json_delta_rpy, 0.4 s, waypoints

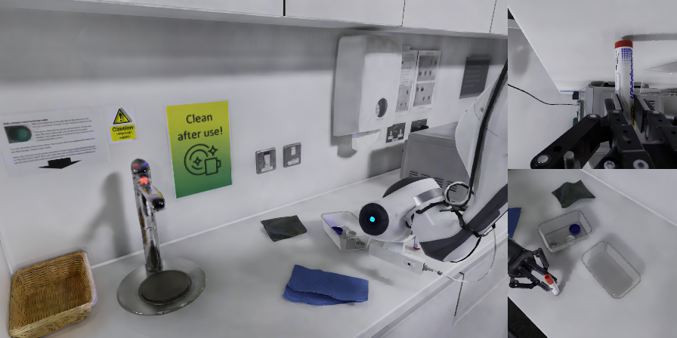R 481 -224 75, 9 -90 -42, 99 11 -2, 18. Camera 132 642 533, 75 -58 -31, -61 -79 -2

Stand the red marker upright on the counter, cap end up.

{"arm": {"position": {"x": 2.0, "y": 1.6, "z": -9.7}, "rotation": {"roll": 0.7, "pitch": -1.1, "yaw": -0.5}, "grip": 0.00}}
